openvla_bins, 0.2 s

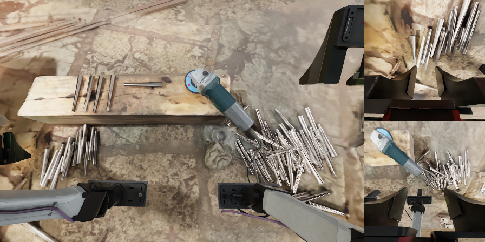R 286 -83 278, 3 -22 98, 100 3 -2, 87. L -589 126 527, 2 1 100, 100 -7 -2, 45. Camera 703, 0 -27 -96

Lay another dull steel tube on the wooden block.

128 128 128 128 128 128 255 113 149 157 134 128 128 134
